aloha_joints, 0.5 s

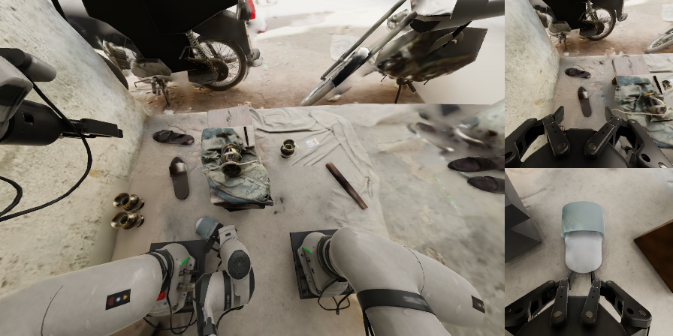R joints -28 -64 138 -136 127 154 -57, 68 110 40, 17 24 -96, 84 -53 2, 40. L joints 9 -63 3 -163 -3 128 12, 351 360 550, 49 0 -87, -1 -100 -1, 89. Camera 97 5 864, 40 -7 -91, -7 -100 5
[0.154, -1.107, 0.056, -2.845, -0.050, 2.232, 0.205, 1.00, -0.494, -1.113, 2.405, -2.367, 2.216, 2.683, -0.987, 0.45]

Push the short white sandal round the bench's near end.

[0.154, -1.107, 0.056, -2.845, -0.050, 2.232, 0.205, 1.00, -0.428, -1.214, 2.407, -2.306, 2.414, 2.768, -0.984, 0.44]
